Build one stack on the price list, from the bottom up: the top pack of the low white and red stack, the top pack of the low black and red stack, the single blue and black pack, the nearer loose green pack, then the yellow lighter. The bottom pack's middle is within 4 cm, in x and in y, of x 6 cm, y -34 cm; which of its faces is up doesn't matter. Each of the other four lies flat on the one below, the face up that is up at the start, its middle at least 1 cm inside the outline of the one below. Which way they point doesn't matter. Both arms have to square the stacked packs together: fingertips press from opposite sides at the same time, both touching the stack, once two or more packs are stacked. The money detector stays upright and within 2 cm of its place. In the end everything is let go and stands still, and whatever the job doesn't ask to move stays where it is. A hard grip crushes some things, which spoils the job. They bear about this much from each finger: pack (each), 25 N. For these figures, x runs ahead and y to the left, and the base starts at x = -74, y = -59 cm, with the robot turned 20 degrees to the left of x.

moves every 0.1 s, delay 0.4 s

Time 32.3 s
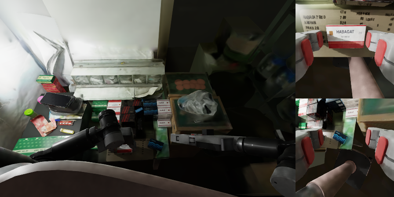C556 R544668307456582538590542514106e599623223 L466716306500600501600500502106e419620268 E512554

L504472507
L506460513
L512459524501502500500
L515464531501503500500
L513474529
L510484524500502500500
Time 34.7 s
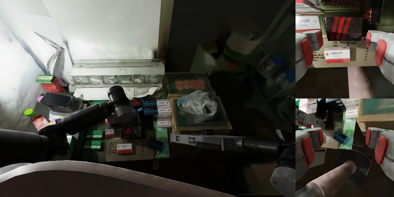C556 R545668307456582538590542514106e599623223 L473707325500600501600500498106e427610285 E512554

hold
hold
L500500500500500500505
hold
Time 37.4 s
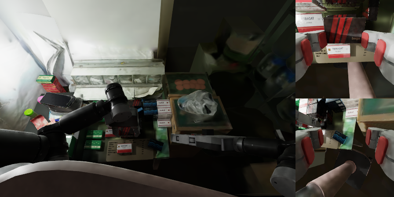C556 R545668307456582538590542514106e599623223 L472701323500600501600500498075e426610285 E512554

L492495469500499500500
L488496456500498500500
L490503459499498499500
L492510467499498500500
L494513481e498509476
L498513492e501506481
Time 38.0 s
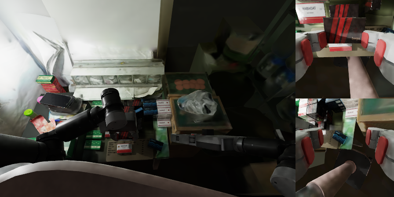C556 R545668307456582538590542514106e599623223 L470698314500600501600500499075e424614280 E512554

L499508497
L500502498
hold
hold
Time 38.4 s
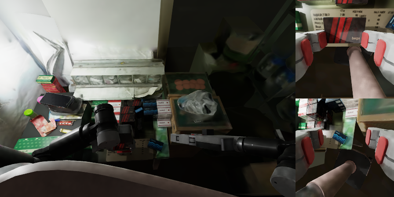C556 R544668307456582538590542514106e599623223 L467702303500600501600500501075e421619270 E512554

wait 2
L500505500
L500509500
L499511500
L499512500
L499510500e502502490
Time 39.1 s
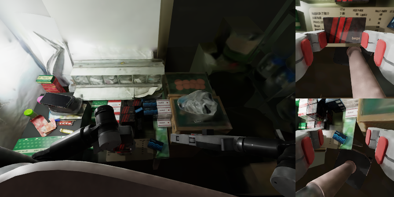C556 R545668307456582538590542514106e599623223 L467704303500600500600500501075e421620268 E512554

L499507500e503502490
L500503498500499499533
L500500499500500500533
L500500500500500500512
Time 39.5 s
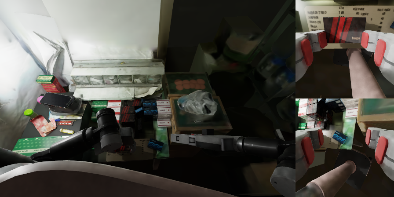C556 R545668307456582538590542514106e599623223 L467709303500600501600500501075e420620267 E512554

hold
hold
hold
hold
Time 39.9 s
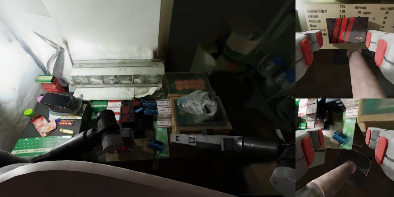C556 R545668307456582538590542514106e599623223 L467710302500600500600500502106e421621265 E512554

hold
L501491500
L501483500
L507480502
L512478503500502500500
L513483504502511498500
L512489504503520496500
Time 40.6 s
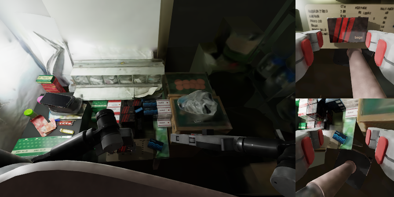C556 R545668307456582538590542514106e599623223 L466708302500600500600500502106e422621265 E512554

L514493503503526496492
L518494504503529496492
L521497506503531495500e499498506
L523498507504531495500e501498505
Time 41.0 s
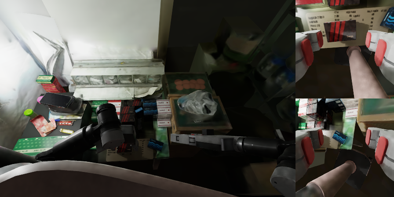C556 R545668307456582538590542514106e599623223 L471701304502600502600498490106e424619268 E512554

L525499506504529495494
L524499506504530495492
L523499507503531496500
L524499507503531496495e506493510
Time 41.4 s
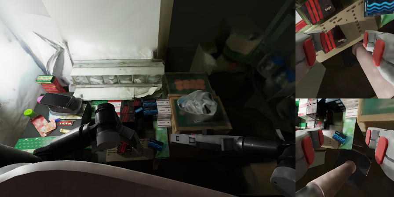C556 R544668307456582538590542514106e599623223 L479699305510599504585493448098e422618272 E512554

L524498508504530495493e509494507
L525498506503529495500
L524499506503530495494
L525498508504531495500
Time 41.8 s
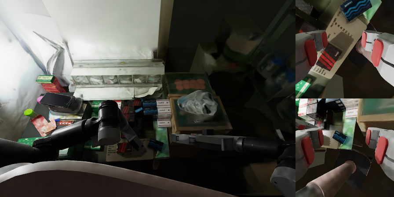C556 R545668307456582538590542514106e599623223 L490699308518598502551492415085e421616278 E512554

L524499508504530495500e515485514
L523499508504530495495e519483512
L519500504502525496495
L514502504502520497500
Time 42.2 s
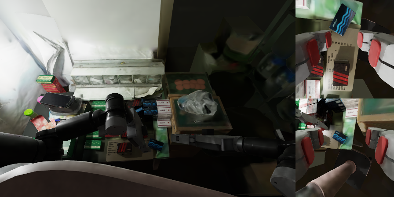C556 R544668307456582538590542514106e599623223 L501698310525597497507495400074e424611284 E512554

L510510503502511498500
L507518503501504499500
L503518501
L500515499
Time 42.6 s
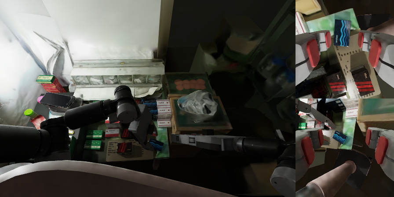C556 R545668307456582538590542514106e599623223 L509699312528595490466500406070e429605290 E512554

L500508500
L500502500
hold
hold
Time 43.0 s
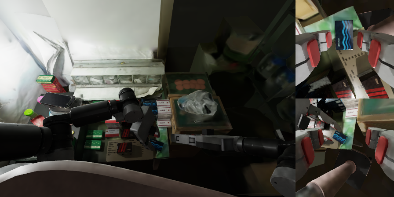C556 R545668307456582538590542514106e599623223 L511706313529595489459502409070e432603291 E512554

hold
hold
hold
hold
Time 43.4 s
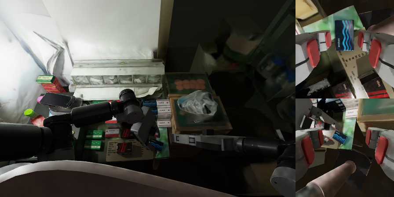C556 R545668307456582538590542514106e599623223 L512707313529595489459502409071e432603291 E512554

hold
hold
hold
hold
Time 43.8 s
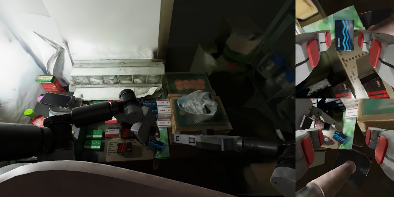C556 R545668307456582538590542514106e599623223 L512707313529595489459502409070e432603291 E512554

hold
hold
hold
hold
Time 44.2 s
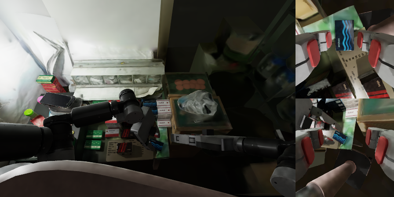C556 R545668307456582538590542514106e599623223 L512707313529595489459502409070e432603291 E512554

hold
hold
hold
L499505500
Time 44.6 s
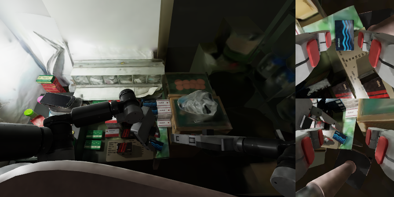C556 R545668307456582538590542514106e599623223 L512707313529595489459502409071e432603291 E512554

L498509500500498500500
L498513500
L499516499
L499515499
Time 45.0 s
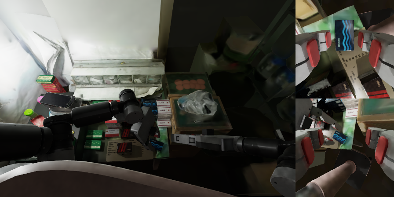C556 R545668307456582538590542514106e599623223 L512707313529595489459502409070e432603291 E512554

L500511500
L500505500500500500474
L500501500500500500473
hold
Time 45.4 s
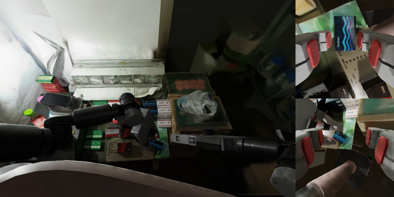C556 R545668307456582538590542514106e599623223 L511713313529595490460502408070e433603290 E512554

hold
hold
hold
L499494500500500501506
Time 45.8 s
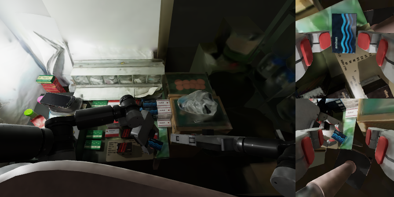C556 R545668307456582538590542514106e599623223 L511715313529595490460502408044e434603290 E512554

L500488500
L501479501
L500473501
L501479501
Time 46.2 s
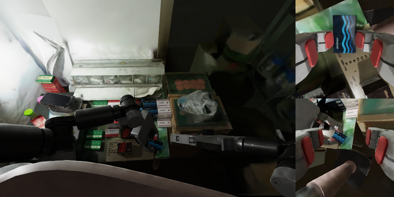C556 R545668307456582538590542514106e599623223 L511715313529595489460502408045e433603290 E512554

L501486500
L500493500
L500498501
hold
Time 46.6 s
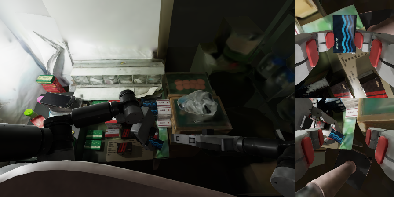C556 R545668307456582538590542514106e599623223 L512706313529595489461502408045e432603291 E512554

Le502501496
L495496499
L490492497e488506500
L476485497
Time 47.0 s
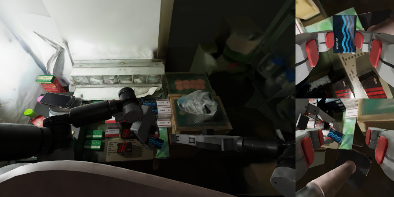C556 R545668307456582538590542514106e599623223 L511704313529595489461502408045e431603291 E512554

L464479496
L455480496500498500500
L450482495500495500500
L447489494500486500500e460524471
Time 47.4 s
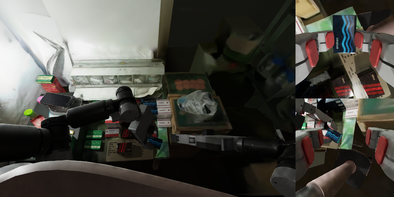C556 R545668307456582538590542513106e599623223 L508701313529595490461502408045e428605290 E512554

L446494494500479500500e461526459
L449499492499478500500
L452502494500480500500
L465507495500485500500
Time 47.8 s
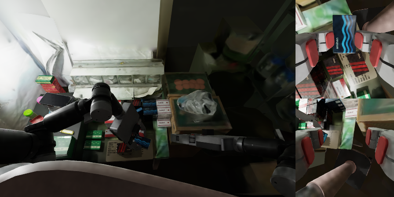C556 R545668307456582538590542514106e599623223 L489693310530595491466502406044e412612287 E512554

L476512496500489501500
L486513498500494501500
L493512500
L496507501
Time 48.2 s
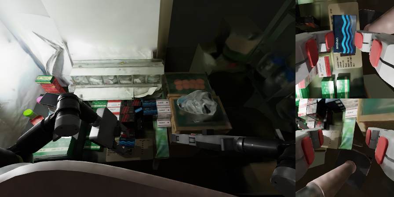C556 R544668307456582538590542514106e599623223 L470693307532595500495502400045e398620272 E512554

L497503501
L498500502
L498500502
L498500502
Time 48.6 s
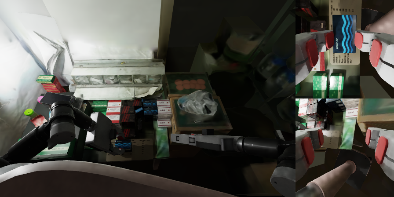C556 R544668307456582538590542514106e599623223 L466697306532595502502501400045e394622266 E512554

L498500502
hold
hold
hold
hold
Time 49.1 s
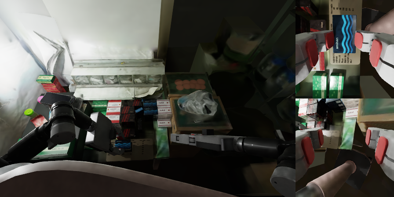C556 R544668307456582538590542514106e599623223 L465697307531595502502501400045e393622265 E512554

L500504500
L500509499
L500512499
L500512499
L499510499
L499507499
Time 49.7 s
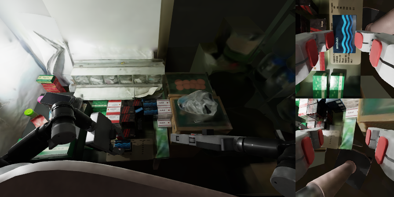C556 R544668307456582538590542514106e599623223 L465699307531595502503502400045e393622265 E512554

L499503500500500500540
L500501500500500500540
L500500500500500500538
L500500500500500500524
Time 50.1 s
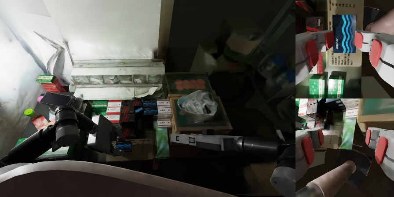C556 R544668307456582538590542514106e599623223 L465703307531595502503502400045e393622263 E512554

L500500500500500500509
hold
hold
hold
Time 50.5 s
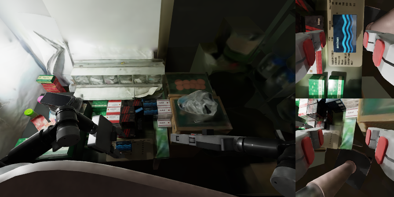C556 R544668307456582538590542514106e599623223 L465704307531595502503502400101e392622263 E512554

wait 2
L499493500
L499486500
L492478500
L484472500500501501500
L470480500500502505500
L460489500500503507500
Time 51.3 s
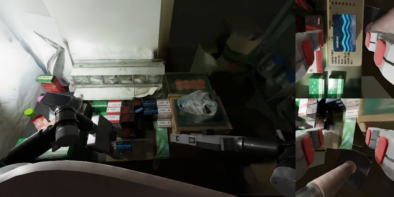C556 R544668307456582538590542514106e599623223 L464702307531595502503502400106e392622263 E512554

L451496499500503507500
L447500499500503508500
L446502497500502508500
L449500497500501507500e563513464
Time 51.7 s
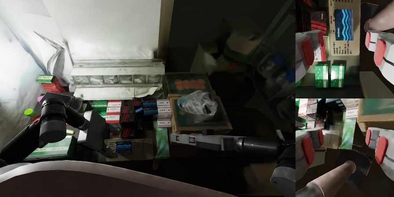C556 R544668307456582538590542514106e599623223 L455694306527596501500501400106e391621265 E512554

L462505492499499505500e527504481
L469510498500500505500
L479519498500501503500
L489526499
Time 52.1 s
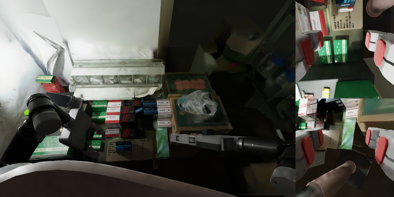C556 R544668307456582538590542514106e599623223 L432694306514599501494502400106e396623259 E512554

L494522498
L497515498
L500507499e506500497
Le507500500
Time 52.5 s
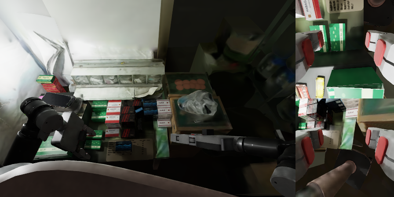C556 R545668307456582538590542514106e599623223 L421699305509600501493502400106e400624253 E512554

hold
hold
hold
L500507499
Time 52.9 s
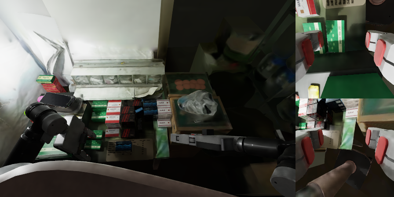C556 R545668307456582538590542514106e599623223 L420705305509600501493501400106e399624250 E512554

L500514498
L499515497
L499514498499499500500
L499511499
L499507499
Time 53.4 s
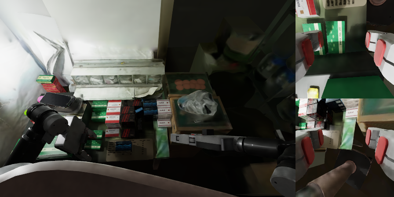C556 R545668307456582538590542514106e599623223 L420707305510600501493502400106e399624249 E512554

L500503496
L500501492e507500491
L499500490e508500488
L500500489
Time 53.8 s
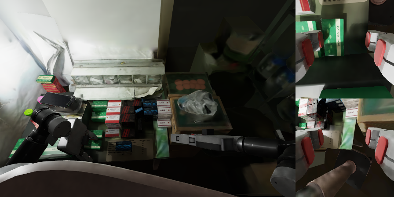C556 R545668307456582538590542514106e599623223 L420712305509600500494501400106e398624247 E512554

L500500490
L500500491
L500492495
L500484499
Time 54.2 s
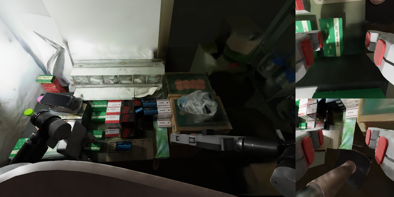C556 R545668307456582538590542514106e599623223 L419713301509600500494501400106e400624244 E512554

L499486510500500500479
L499490520500500500479e508500520
L498495522501500500490e508500520
L499498519501500500485
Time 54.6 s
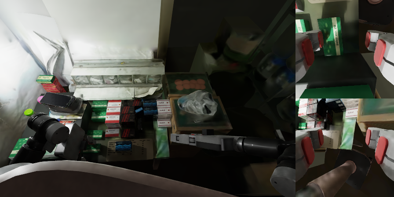C556 R545668307456582538590542514106e599623223 L419711298509600500494500400106e400624242 E512554

L499500509500500500506
L500499503
hold
hold
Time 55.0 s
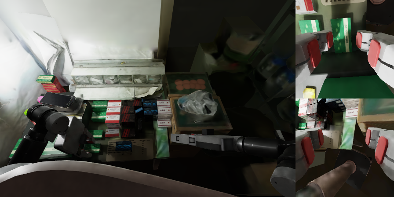C556 R545668307456582538590542514106e599623223 L419708305509600500494501400067e402624248 E512554

hold
hold
hold
hold
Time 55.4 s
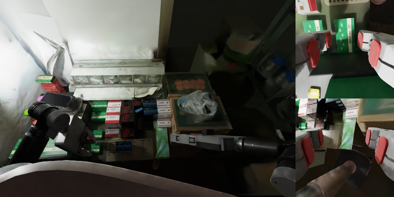C556 R545668307456582538590542514106e599623223 L419708307509600500494501400069e403624250 E512554

hold
hold
hold
hold
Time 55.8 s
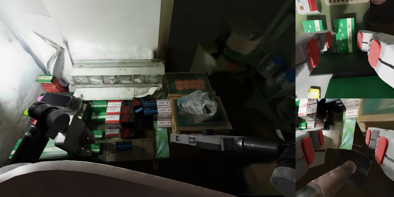C556 R545668307456582538590542514106e599623223 L419708307509600500494501400070e403624250 E512554

hold
hold
hold
hold
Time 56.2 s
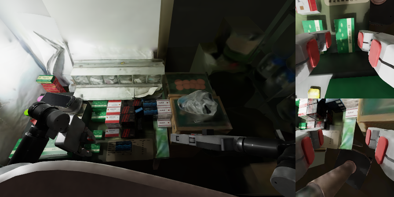C556 R545668307456582538590542514106e599623223 L419708307509600500494501400071e403624250 E512554

hold
hold
hold
hold
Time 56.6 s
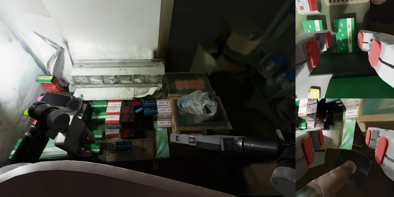C556 R545668307456582538590542514106e599623223 L419708307509600500494501400069e403624250 E512554

hold
hold
hold
hold
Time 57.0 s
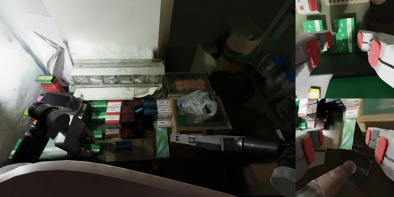C556 R545668307456582538590542514106e599623223 L419708307509600500494501400070e403624250 E512554

hold
hold
hold
hold
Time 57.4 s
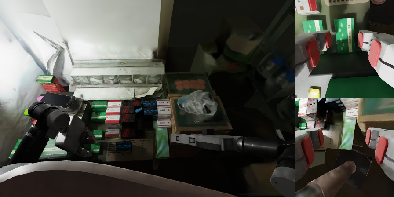C556 R545668307456582538590542514106e599623223 L419708307509600500494501400071e403624250 E512554

hold
hold
hold
hold
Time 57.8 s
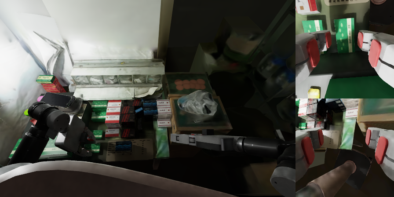C556 R545668307456582538590542514106e599623223 L419708307509600500494501400069e403624250 E512554

hold
hold
hold
hold
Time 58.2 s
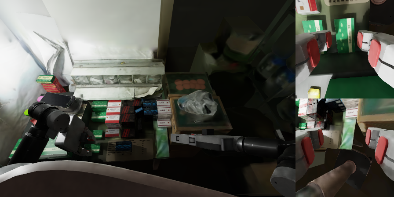C556 R545668307456582538590542514106e599623223 L419708307509600500494501400070e403624250 E512554

hold
hold
hold
hold
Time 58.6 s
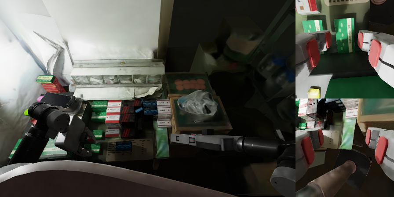C556 R545668307456582538590542514106e599623223 L419708307509600500494501400071e403624250 E512554

hold
hold
hold
hold
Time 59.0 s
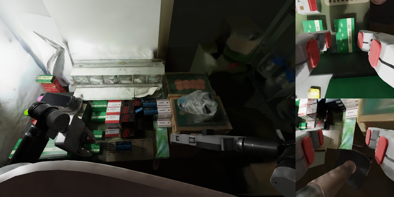C556 R545668307456582538590542514106e599623223 L419708307509600500494501400069e403624250 E512554

hold
hold
L499504500500496500500
L499508499500493500500
